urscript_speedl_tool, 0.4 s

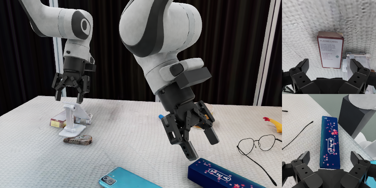R 138 257 402, 44 77 -47, -71 -2 -71, 85. L -266 265 731, -14 91 -39, 95 1 -32, 85. Camera 333, 0 31 95, 100 0 0

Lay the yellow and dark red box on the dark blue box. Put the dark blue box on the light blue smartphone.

speedl(in_tool([0.000, -0.001, 0.001, -0.01, 0.02, 0.00]), a=5) # right
rq_move(0) # right
speedl(in_tool([-0.001, 0.001, -0.002, 0.00, 0.00, 0.01]), a=5) # left
rq_move(0) # left
